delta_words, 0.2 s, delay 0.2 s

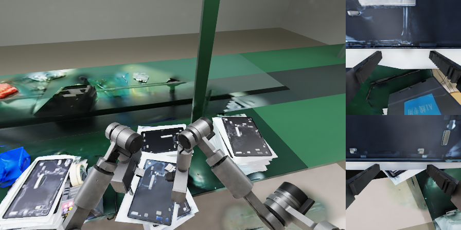R 25 649 289, -4 100 0, 17 0 98, 75. L -155 652 320, 4 100 -1, -17 0 -98, 73. Base. Camera 754, 0 66 75, 100 0 0

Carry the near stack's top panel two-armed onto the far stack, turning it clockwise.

R left 9 down 1 near 24 cw 30 tipright 1 close 1 L right 30 down 1 away 60 cw 30 open 1 B500500500
